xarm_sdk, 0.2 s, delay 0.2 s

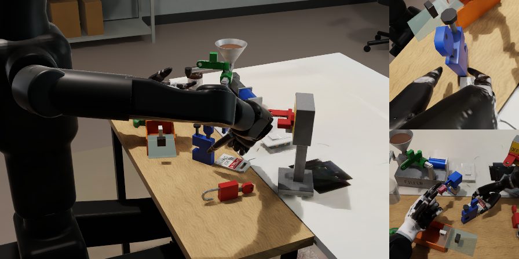R 442 -68 54, -58 42 -70, 76 59 -27, 43, tips 15 83 171, 14 140 190, 6 91 124, -9 97 116, -31 110 118. L 410 70 223, 38 -66 65, 84 -5 -54, 75, tips -14 78 165, -14 168 169, -3 111 116, 11 112 111, 34 113 109. Camera -107 -1126 768, 37 79 -48, 91 -42 0
right.set_servo_cartesian([442.3, -68.1, 53.7, -159.1, -41.5, 113.7])
right.set_gripper_position(373)
right.move_thumb(15.1, 83.0, 170.9)
right.move_index(14.2, 139.6, 189.8)
right.move_middle(6.2, 91.4, 123.9)
right.move_ring(-8.5, 96.8, 116.2)
right.move_little(-30.5, 110.4, 118.3)
left.set_servo_cartesian([410.1, 70.3, 222.8, -39.6, 32.3, -117.2])
left.set_gripper_position(667)
left.move_thumb(-14.2, 78.3, 164.5)
left.move_index(-13.8, 167.8, 169.1)
left.move_middle(-3.3, 110.5, 115.8)
left.move_ring(10.9, 112.0, 110.9)
left.move_little(34.5, 113.5, 109.3)

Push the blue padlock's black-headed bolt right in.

right.set_servo_cartesian([442.9, -59.7, 104.3, -159.6, -29.2, 115.8])
right.set_gripper_position(432)
left.set_servo_cartesian([410.1, 70.2, 222.8, -39.6, 32.3, -117.3])
left.set_gripper_position(697)
left.move_thumb(-14.1, 79.0, 164.6)
left.move_index(-13.8, 167.1, 169.2)
